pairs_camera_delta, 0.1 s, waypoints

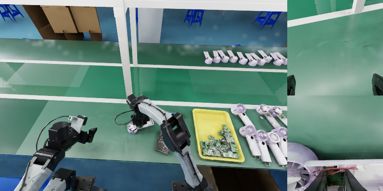R -22 191 870, -2 65 76, 96 -21 20, 22. L -303 172 725, 24 -24 94, 95 24 -19, 92. Camera 832, 1 -63 -78

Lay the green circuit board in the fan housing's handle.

R: position x=-2 y=+2 z=+2 rotation rx=+0.4 ry=+0.1 rz=-0.2 grip=-7 | L: position x=+0 y=+0 z=+0 rotation rx=-0.1 ry=-0.5 rz=-0.1 grip=+1
